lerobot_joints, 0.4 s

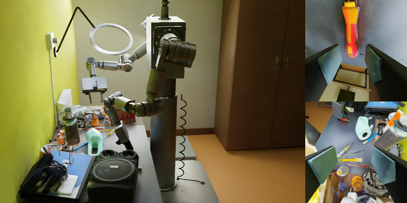R joints 139 -79 -106 -51 64 99 -88, 411 -146 201, -12 68 -72, 98 18 0, 59. L joints -101 -102 151 -70 -20 106 -65, 218 197 36, -40 18 -90, 0 -98 -19, 39. Torso joints 97. Base. Camera 255 1771 883, -9 -93 -34, -99 10 0
{"right_j1.pos": 139.4, "right_j2.pos": -78.7, "right_j3.pos": -106.4, "right_j4.pos": -51.0, "right_j5.pos": 64.2, "right_j6.pos": 99.0, "right_j7.pos": -88.4, "right_grip.pos": 72, "left_j1.pos": -101.3, "left_j2.pos": -101.6, "left_j3.pos": 150.5, "left_j4.pos": -70.2, "left_j5.pos": -20.1, "left_j6.pos": 106.4, "left_j7.pos": -64.7, "left_grip.pos": 48, "t1.pos": 97.4, "forward.pos": 0.0, "left.pos": 0.0, "turn_left.pos": 0.0}

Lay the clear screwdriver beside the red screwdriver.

{"right_j1.pos": 139.4, "right_j2.pos": -78.7, "right_j3.pos": -106.4, "right_j4.pos": -51.0, "right_j5.pos": 64.2, "right_j6.pos": 99.0, "right_j7.pos": -88.4, "right_grip.pos": 74, "left_j1.pos": -101.3, "left_j2.pos": -98.8, "left_j3.pos": 149.2, "left_j4.pos": -81.5, "left_j5.pos": -21.8, "left_j6.pos": 115.4, "left_j7.pos": -66.6, "left_grip.pos": 49, "t1.pos": 97.4, "forward.pos": 0.0, "left.pos": 0.0, "turn_left.pos": 0.0}
